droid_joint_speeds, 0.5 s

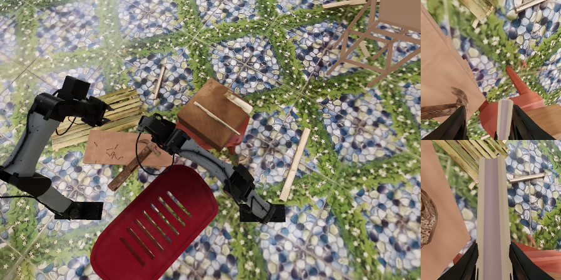R joints 56 127 121 -44 11 -17, 353 39 335, 51 41 -76, 84 -43 33, 29. L joints -23 111 119 -78 8 -88, 387 235 394, 26 -27 -93, 84 -40 35, 44. Camera 57 -181 1199, 27 0 -96, 1 -100 0

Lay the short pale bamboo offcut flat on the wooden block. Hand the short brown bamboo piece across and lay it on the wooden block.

[-0.13, -0.25, -0.07, -0.11, -0.17, -0.01, 1.00, 0.30, -0.07, 0.01, -0.13, 0.10, 0.28, 0.54]
